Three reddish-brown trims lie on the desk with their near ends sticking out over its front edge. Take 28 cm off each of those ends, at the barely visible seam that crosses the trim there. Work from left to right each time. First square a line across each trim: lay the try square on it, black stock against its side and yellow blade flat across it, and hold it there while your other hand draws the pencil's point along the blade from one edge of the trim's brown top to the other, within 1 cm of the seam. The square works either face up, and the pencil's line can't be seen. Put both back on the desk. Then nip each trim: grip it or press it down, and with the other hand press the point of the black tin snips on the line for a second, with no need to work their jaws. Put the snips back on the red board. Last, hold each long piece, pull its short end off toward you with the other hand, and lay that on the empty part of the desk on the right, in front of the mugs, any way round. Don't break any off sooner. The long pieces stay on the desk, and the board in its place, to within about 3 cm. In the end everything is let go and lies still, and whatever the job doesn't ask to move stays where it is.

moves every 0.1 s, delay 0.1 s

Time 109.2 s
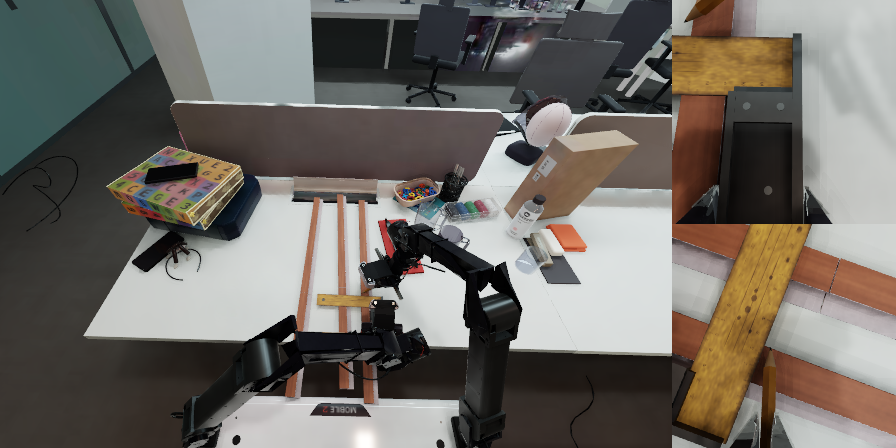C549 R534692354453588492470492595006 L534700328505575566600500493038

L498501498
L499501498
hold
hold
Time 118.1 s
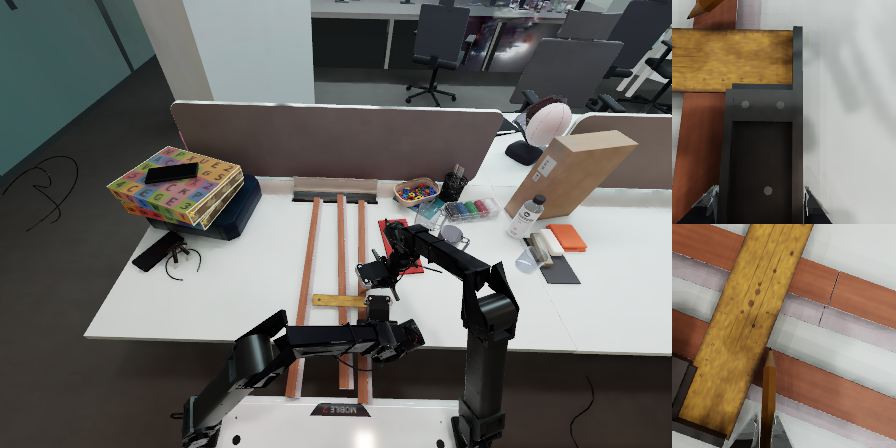C549 R532693354453588492470492595006 L531699328505581559600499493038

L501501499
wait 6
L500499499
L500498499
L500498499
L500498499
L500499499499500499490
L499499499
L499499499498501500490
L499499499
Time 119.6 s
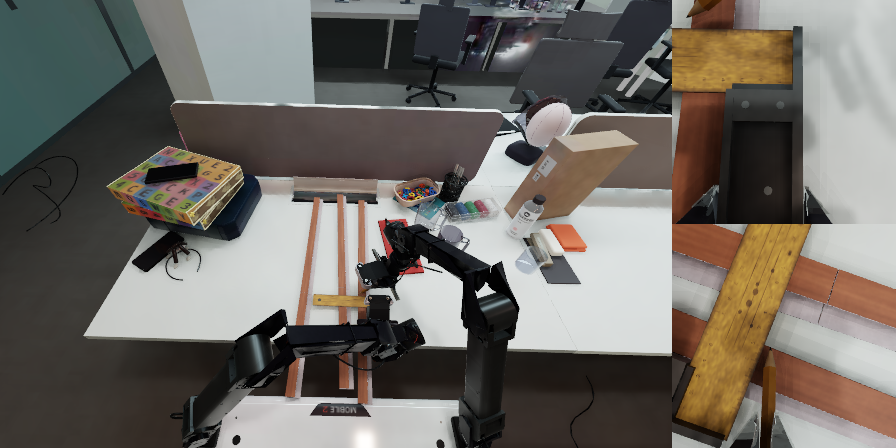C549 R532693354453588492470492595006 L531699328505581558600499493038

hold
hold
hold
hold
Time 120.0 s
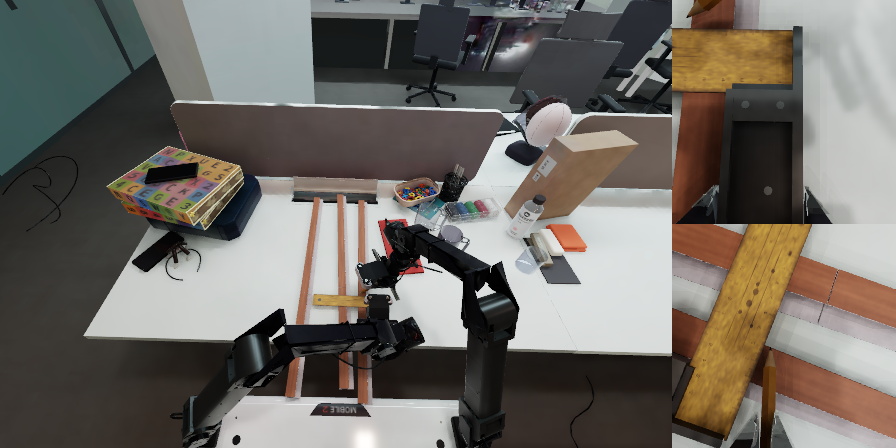C549 R532693354453588492470492595006 L531699328506582557600498493038

R498503499 L498501499
R496505498 L497501499
R497505497 L498501500
R499503498
R500501499
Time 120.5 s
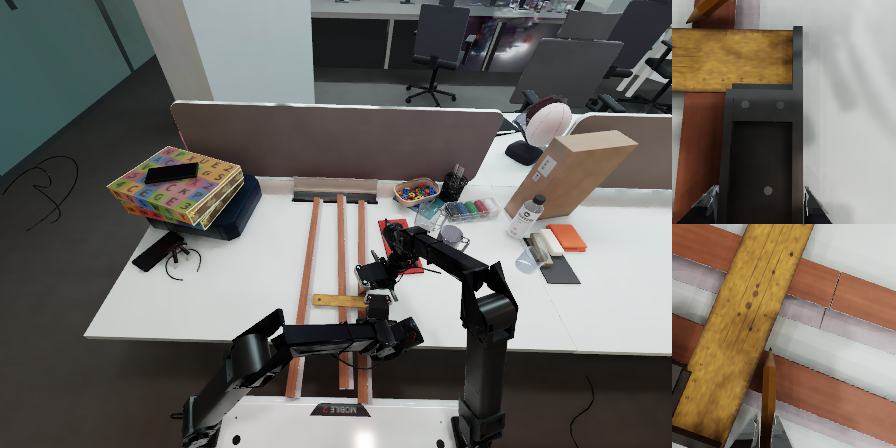C549 R531694354453588492470492595006 L531699328506582557600499492038

hold
R502501498
R503501498
R506501499
R510501499
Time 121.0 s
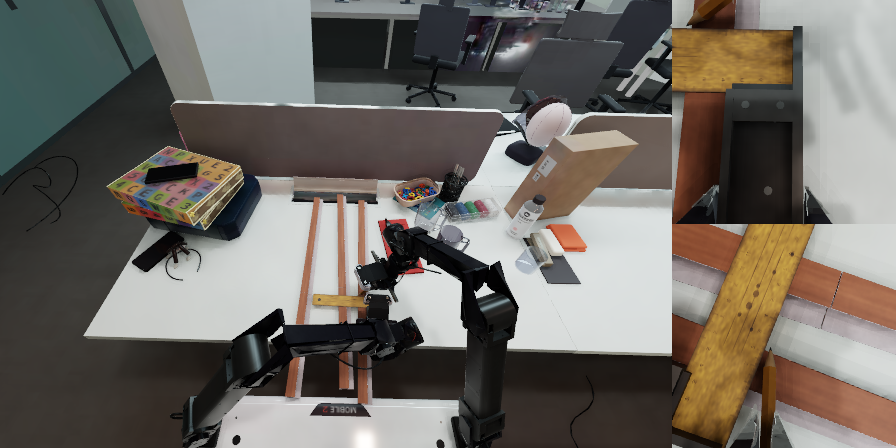C549 R531694354452587492470492595006 L531699328506582557600499492038

R512501498
R514501498
R514501498
R514501498
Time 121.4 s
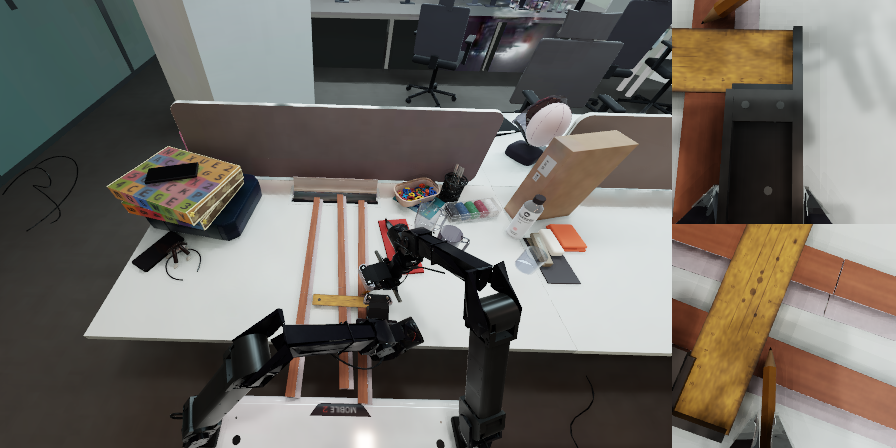C549 R534694354451587493471491595006 L531699328506582557600499492038

R513501498
R513501498
R513501497
R513500497
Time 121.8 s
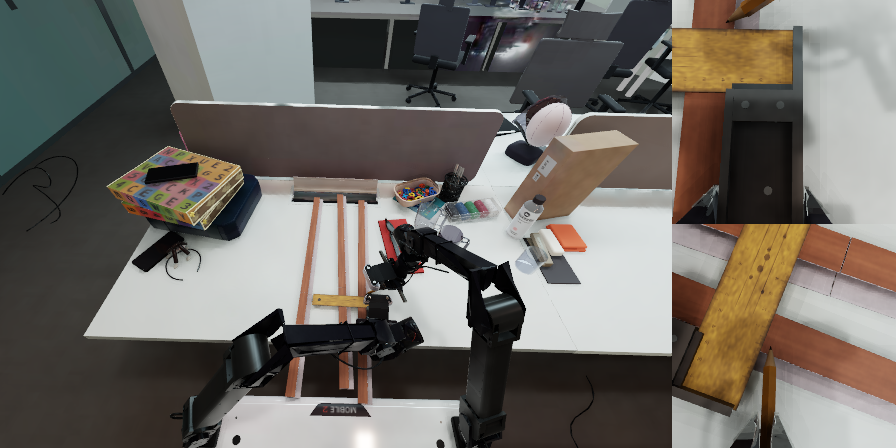C549 R537694354451587493471491595006 L531699328506582557600499492038

R509500497
R504499498
R500484500 L501488499
R500469502 L502476499
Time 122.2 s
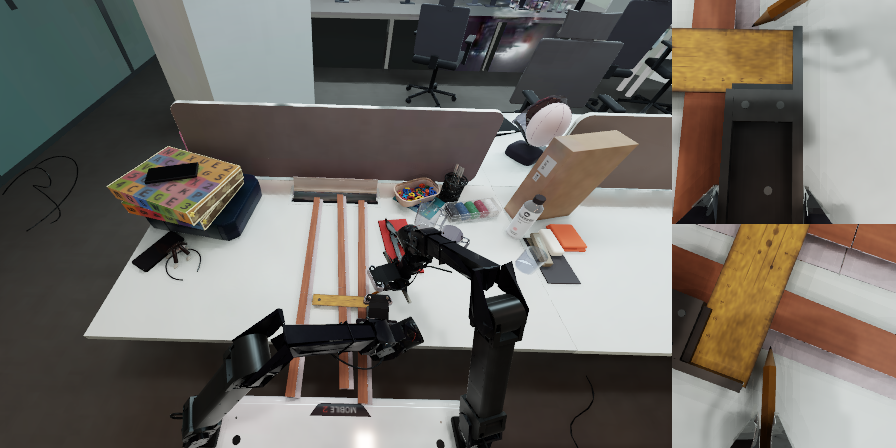C549 R541695354453588492471493595006 L531699328506582557600499492038

R500474501 L502478501
R500487499 L504482505503499498490
R500498497 L504489505504499498490
R500498498 L504491505504500498490
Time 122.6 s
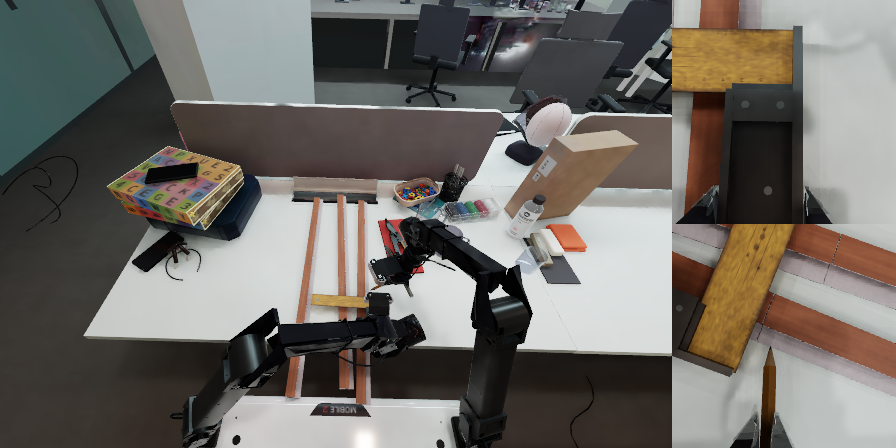C549 R541688354453588493470492595006 L530696326504585553600500492038

L504491506504500498490
L504491506504500498490
L503491506504500498490
L503492505504500499490
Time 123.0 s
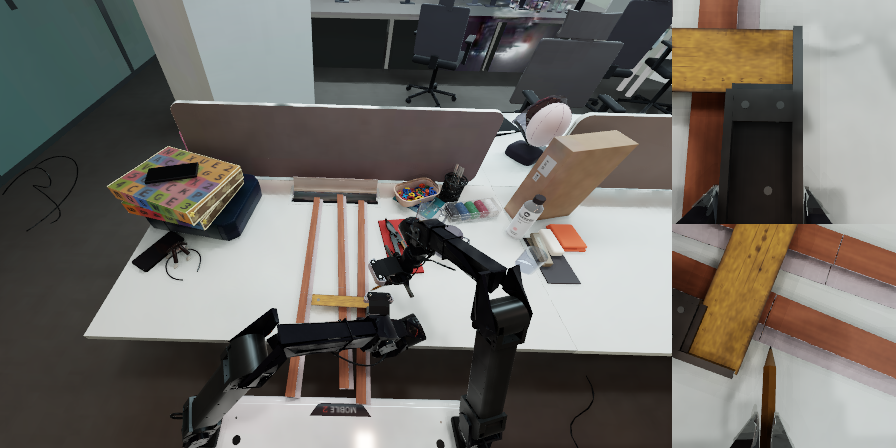C549 R541688354453588492470492595006 L531695326505584554600499492038

L502495504503500500490
L500498502
hold
hold
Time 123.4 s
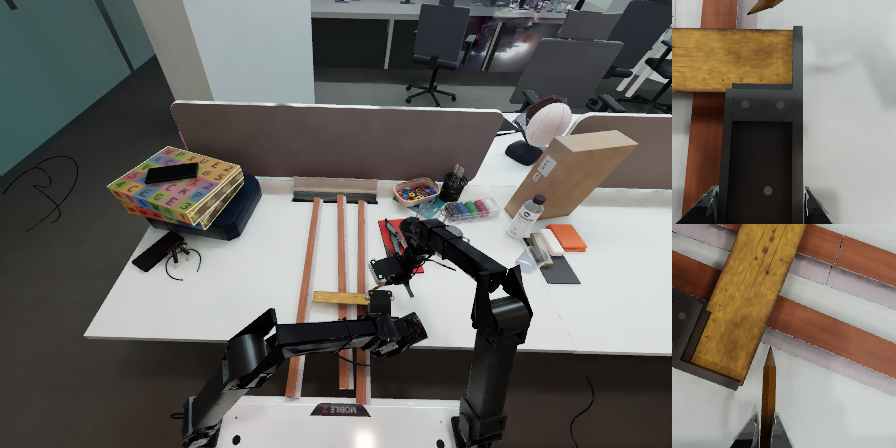C549 R541688354453588492470492595006 L531693328506583556600498492038

hold
R502495502 L492498498
R505490503 L485495495
R506491500501507504495 L475493499
R506495494501514507495 L469493505
R504497493501519510495 L464495508
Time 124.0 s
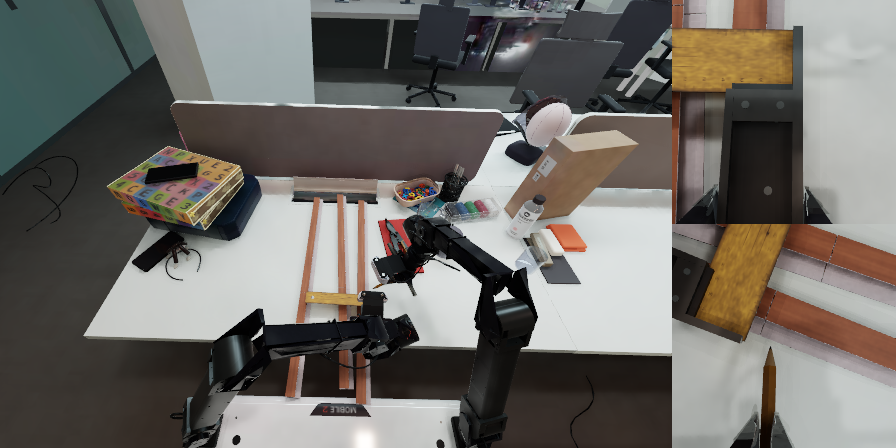C549 R543685353451587495474491596006 L524691326505583556600499491038

R502496497502521511495 L464496509500501499490
R502496497502521511495 L466496507
R502496497502521511495 L468497506
R503497497502521511495 L468498506499502499490
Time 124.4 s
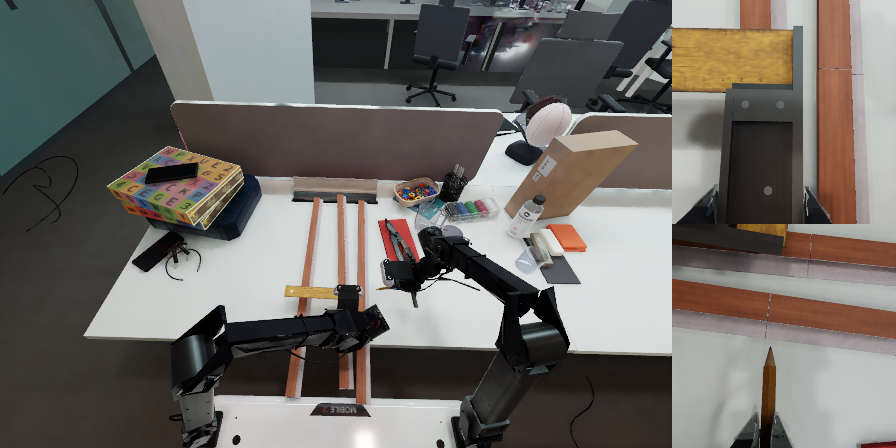C549 R545684349442581510500488599006 L509689330505582558600500492038

R503497498502521511495 L467500506
R503498499502521511495 L467501506499503499490
R503498499502521511495 L467501506499503499490
R503499498502521511495 L468502505499503499490
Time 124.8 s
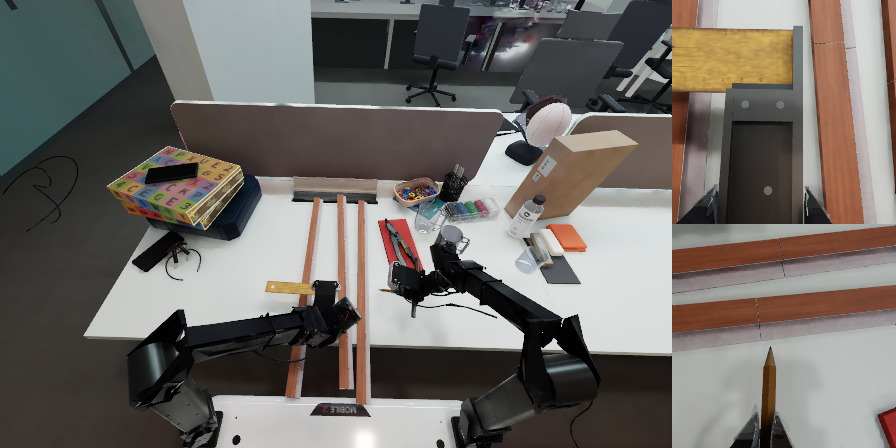C549 R547684346438573527527488596006 L495688332504581558600501491038

R504499498503521512495 L469503506499503499490
R504500499503521512495 L469505506498503498490
R505500499503521511495 L469505506499503498490
R506500500503521511495 L469505506499503498490
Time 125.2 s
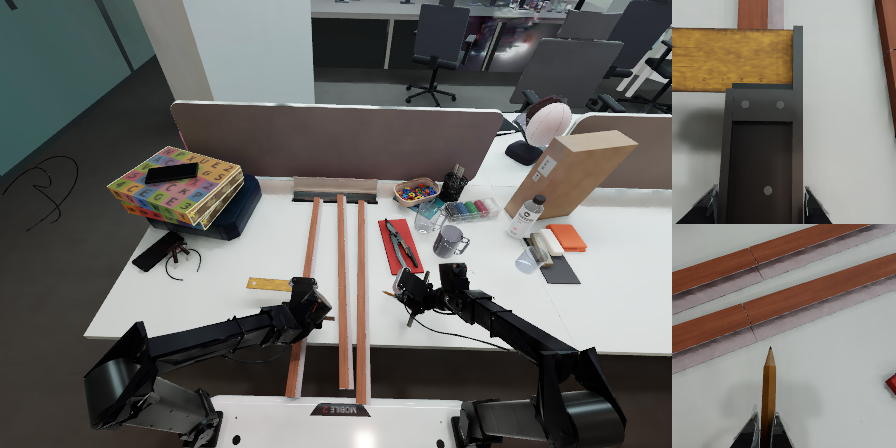C549 R548685342438565544551491586006 L480689335504581558600502490038

R507500500503522510495 L470505506499503498490
R507500500503522510495 L470505507499503498490
R507500500503522510495 L471505507499504498490
R506506502502515507495 L477508504499504498490
